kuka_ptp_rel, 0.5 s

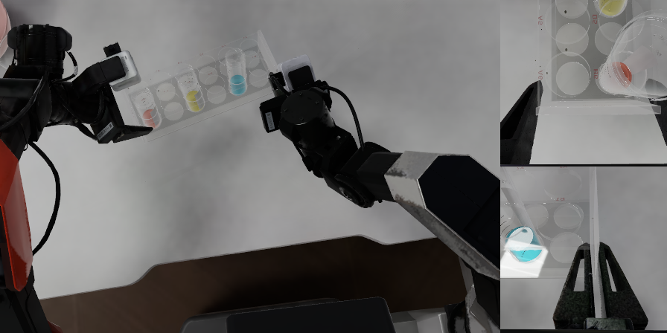R joints 40 115 -54 -36 -23 12, 420 -59 90, 87 23 -44, 26 -97 1, 5. L joints -8 121 -93 42 -40 59, 396 166 101, 15 -67 -73, -97 -25 3, 79. Camera 57 34 937, 25 -4 -97, -14 -99 0

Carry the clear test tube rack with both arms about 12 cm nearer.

R: PTP_REL {A1 -0.14, A2 -0.10, A3 -0.11, A4 0.08, A5 -0.09, A6 -0.19}
R: GRIP(0.0)
L: PTP_REL {A1 0.08, A2 0.12, A3 -0.60, A4 0.48, A5 -0.20, A6 0.61}
L: GRIP(61.3)
